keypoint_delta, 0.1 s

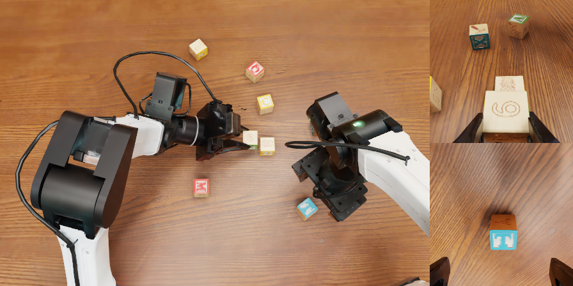R 174 824 203, -11 99 -8, 59 0 -81, 72. L 39 856 326, 92 40 0, -1 3 -100, 30. Camera 907, -2 94 35, 100 2 0

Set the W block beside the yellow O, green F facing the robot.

R502510499490500498495500491 L504512495498504516496508487
